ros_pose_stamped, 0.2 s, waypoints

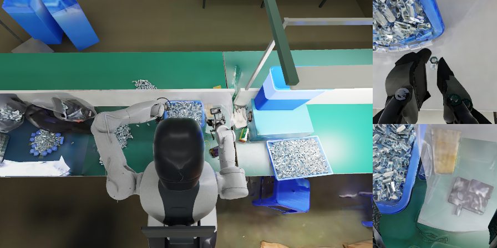R 457 -230 189, 80 15 -59, 17 -99 -2, 121. L 564 125 166, 53 -13 -84, 25 97 1, 6. Camera -45 -31 1319, 37 0 -93, -1 -100 0
right_pose: {position: {x: 0.4568, y: -0.2298, z: 0.1891}, orientation: {x: -0.888, y: -0.071, z: -0.452, w: 0.048}}
right_gripper: {position: 0.1206}
left_pose: {position: {x: 0.5635, y: 0.1252, z: 0.1661}, orientation: {x: 0.122, y: 0.951, z: -0.032, w: 0.283}}
left_gripper: {position: 0.0058}

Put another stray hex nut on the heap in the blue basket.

left_pose: {position: {x: 0.5472, y: 0.0883, z: 0.1643}, orientation: {x: 0.116, y: 0.949, z: -0.037, w: 0.290}}
left_gripper: {position: 0.0000}
